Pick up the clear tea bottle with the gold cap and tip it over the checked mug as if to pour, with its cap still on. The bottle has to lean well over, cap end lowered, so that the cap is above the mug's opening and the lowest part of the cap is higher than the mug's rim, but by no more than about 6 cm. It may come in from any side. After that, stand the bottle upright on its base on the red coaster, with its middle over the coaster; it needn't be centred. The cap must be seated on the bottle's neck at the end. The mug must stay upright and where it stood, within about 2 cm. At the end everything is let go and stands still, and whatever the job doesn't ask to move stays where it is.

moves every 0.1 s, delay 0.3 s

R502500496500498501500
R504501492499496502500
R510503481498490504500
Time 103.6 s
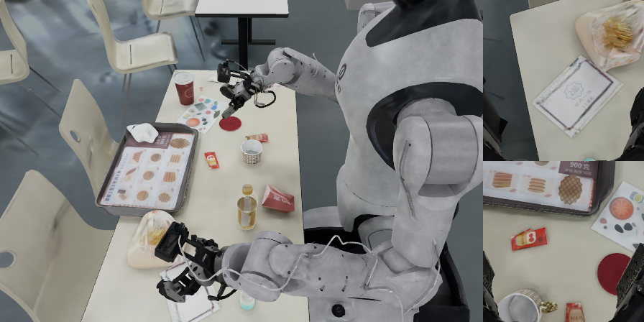C548 R480681480420560494494502600121e605672486 L462674335424559529536501593121e583666326

R515504474497486505500
R522506464497483506500
R526506456496481508500
R531508450496480507500
R532509449497481506500
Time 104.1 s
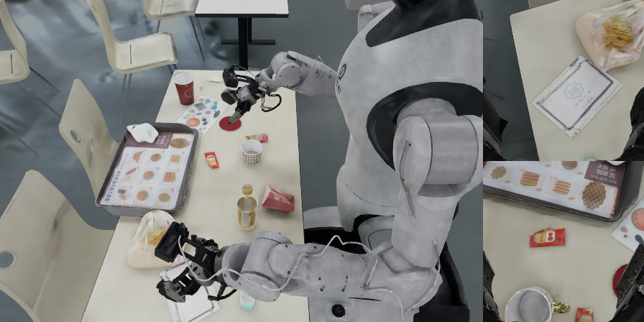C548 R485681469418552476474504597121e612670487 L462674335424559529536501593121e583666326

R532508448497482506500
R532508448496483506500
R531507447496484505500
R531509447497485505500
R530509446497485505500
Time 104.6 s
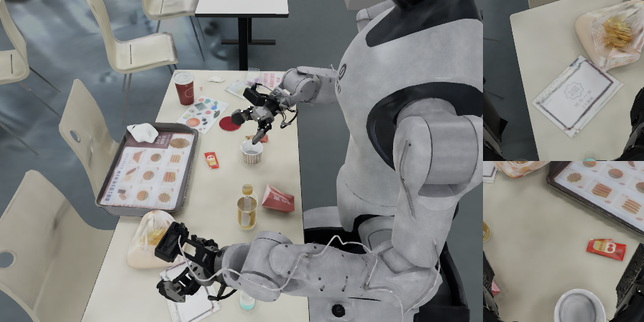C548 R500683442425538446443504582121e624665488 L462674335424559529536501593121e583666326

R529510446497485504500
R522510453498487504500
R517510460498490504500
R508509473499494502500
R502508483499496501500
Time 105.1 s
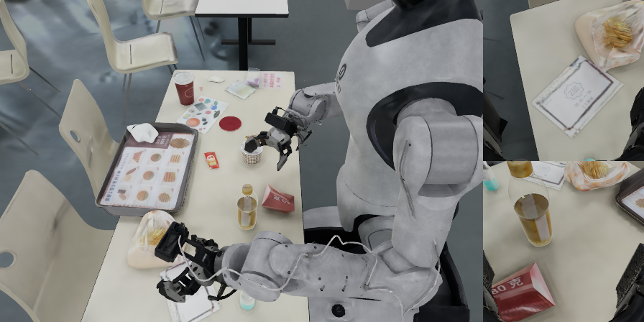C548 R514687415439528426423501564121e627664488 L462674335424559529536501593121e583666326

R498503493
R499501498
hold
hold
R496504495
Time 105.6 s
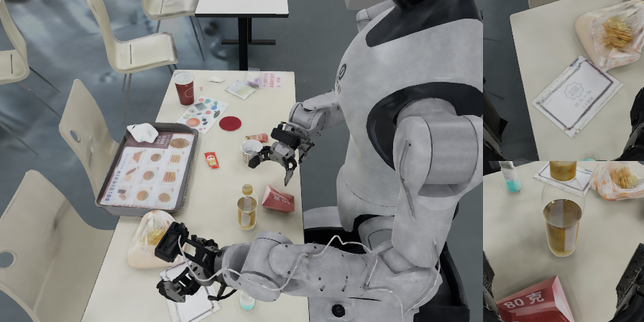C548 R516690408443525422419500559121e624666487 L462674335424559529536501593121e583666326

R492507490
R484516480
R478523472
R476525468
R476524467
R479519472
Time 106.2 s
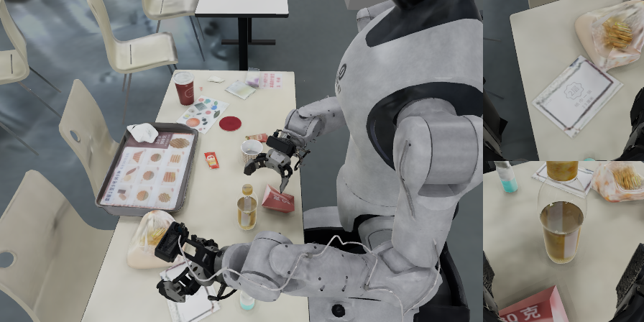C548 R510697401443526422419500559121e618669482 L462674335424559529536501593121e583666326

R482513476
R487507484500500500474
R492503490500500500474
R496502496500501500460
R498500499500500500460
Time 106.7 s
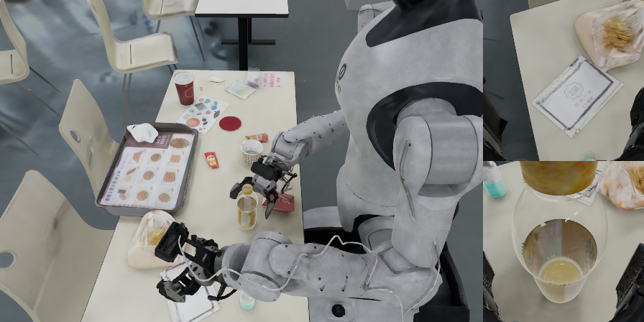C548 R501705387443525422419500559112e607673473 L462674335424559529536501593121e583666326

R500500500500500500460
R500500500500500500472
R500501501500500500480
R500501501500500500482
R500500500500500500482
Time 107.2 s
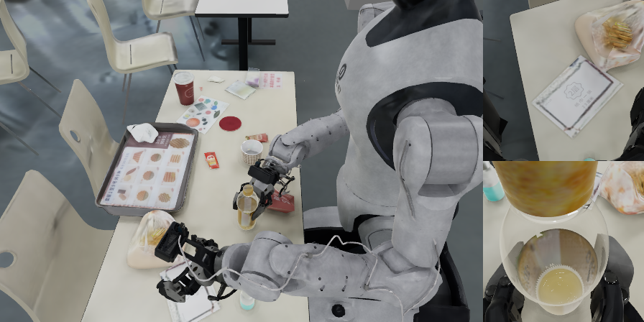C548 R500706386443525422419500559059e605674471 L462674335424559529536501593121e583666326

R500500500500500500482
R500494500
R500487500
R500472500
R500461500
R499465500
R499475499
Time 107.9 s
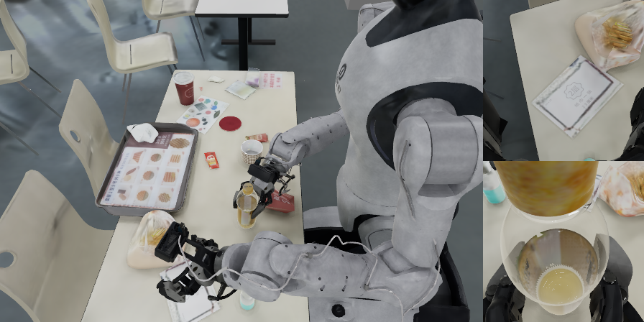C548 R500701387443527422419500559059e606674471 L462674335424559529536501593121e583666326

R500489500
R500494499
R501498500
R501498499
hold
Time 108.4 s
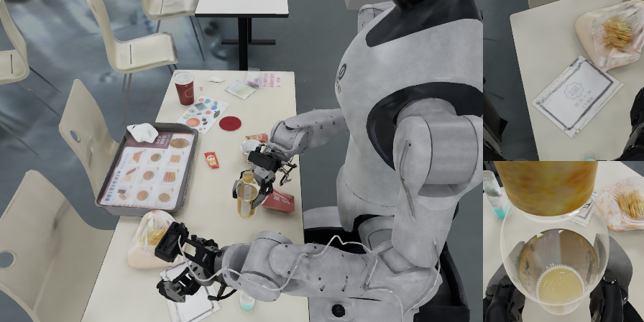C548 R500691387443526422419500559059e607673471 L462674335424559529536501593121e583666326

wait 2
R500498506501500500490
R499498512502500501490
R498497528506501503490
R498497540509501505490
R496495555513501508490
R496496563517501509490
R495498567520502511490
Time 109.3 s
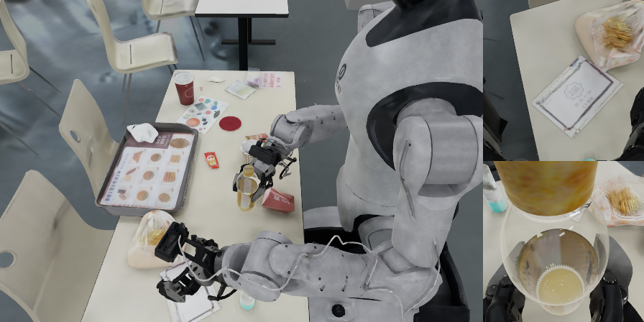C548 R499689396442529424420493559059e609672477 L462674335424559529536501593121e583666326

R496498566521502512490
R497499566522502512490
R497500565522502512490
R496502563523502512490
R497503561525501513490
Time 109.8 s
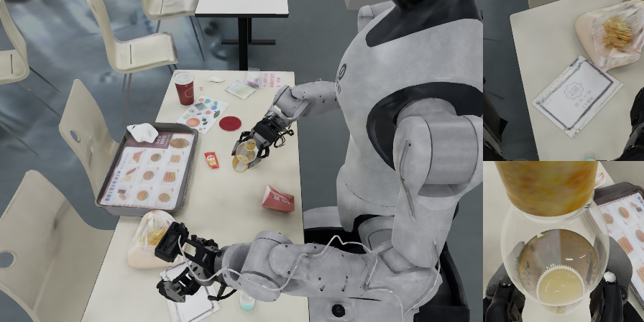C548 R497688429433541438426458553059e613666496 L462674335424559529536501593121e583666326

R498504557526501514490
R498505554526502513490
R499507548526502513490
R499507544527501514490
R500510537527501513490
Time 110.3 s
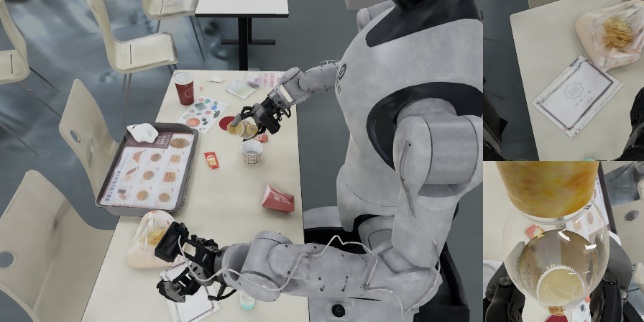C548 R495689462419545463445420525059e619654514 L462674335424559529536501593121e583666326

R500512532527502513490
R501513523525501513490
R501513517524501512490
R501511510520501510490
R500508504515501508490
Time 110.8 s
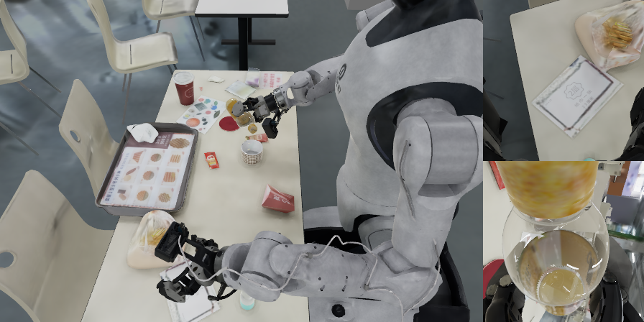C548 R494692478408536484466407487059e621648519 L462674335424559529536501593121e583666326

R499505502510501506490
R499503501506500504490e490499506
R499501501503500502490e491496508
hold
hold
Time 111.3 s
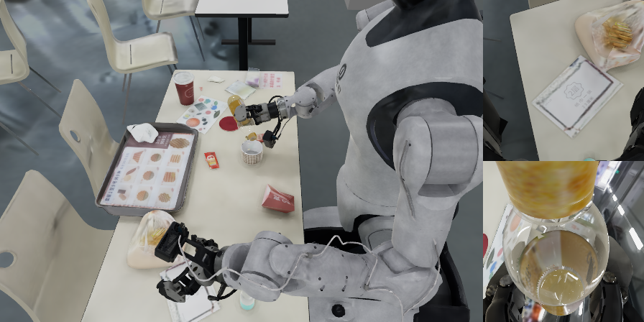C548 R494696481404526493478409465059e620649519 L462674335424559529536501593121e583666326

hold
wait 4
R500498500497501500490
R499497501494501499490
R498494503488502498490
R498491505483503497490e500492506
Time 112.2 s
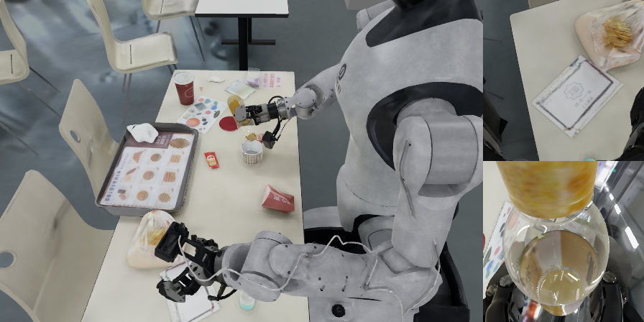C548 R494696481404526493478409465059e618648521 L462674335424559529536501593121e583666326

R497488510477505497490e501490507
R495487512474505496490
R494487515473506496490
R493487517472506496490
R492490520472506496490
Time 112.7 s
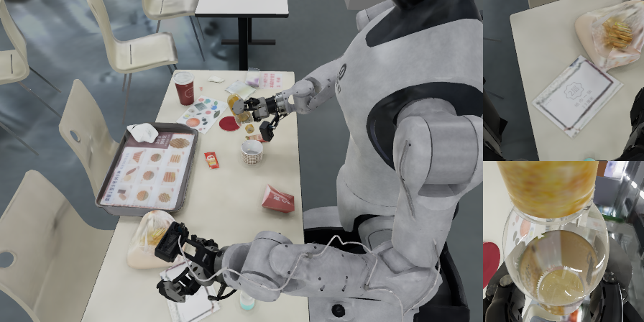C548 R492691485405529490470405506059e619645522 L462674335424559529536501593121e583666326

R492491522472506497490
R492495524472506496490
R491498524472506496490
R491500524472507496490
R490501524472507496490
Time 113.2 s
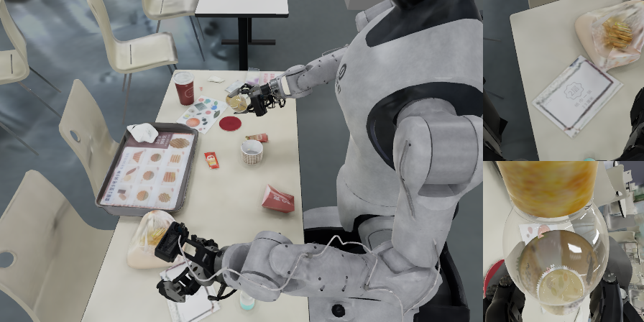C548 R488688494406530484466422552059e621645522 L462674335424559529536501593121e583666326

R490505523472507496490
R491508522472507496490
R492513518472506497490
R493516516474506497490
R495519511479506497490
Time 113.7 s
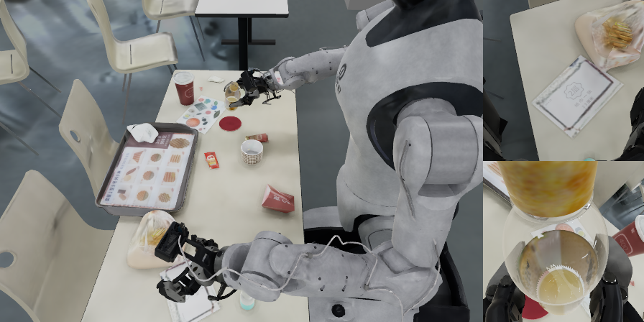C548 R484691504407530480469463587059e620649518 L462674335424559529536501593121e583666326

R497519507483504498490
R498515502488502499490
R499510502493502499490
R499503499496501500490
hold
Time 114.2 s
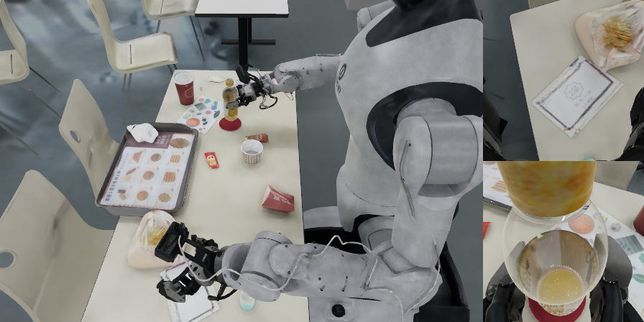C548 R482700510406527477476497597059e616655514 L462674335424559529536501593121e583666326

hold
hold
R500503499
R500506499
R500507499
R500505499
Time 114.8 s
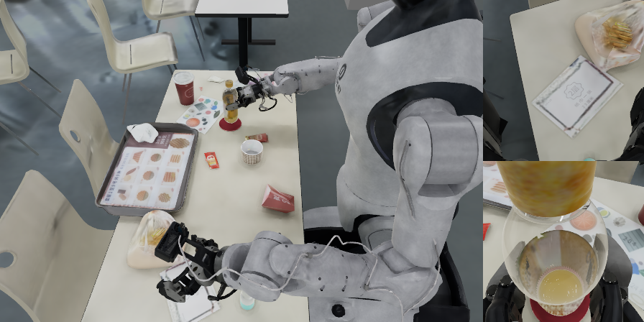C548 R482701510406526477476500597059e615657513 L462674335424559529536501593121e583666326

R500505500
R500507500
R500508500
R500504499
R500500500
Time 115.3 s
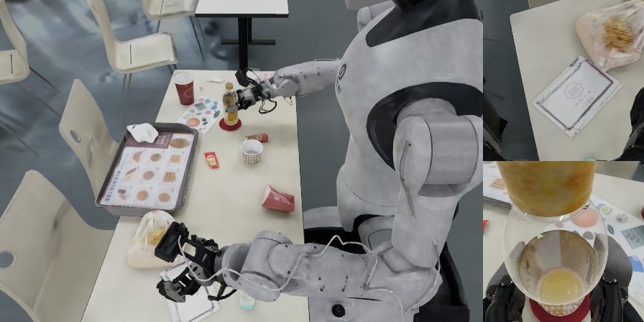C548 R482704510406526477476500597059e614657512 L462674335424559529536501593121e583666326

hold
hold
hold
hold
R500501500500500500540
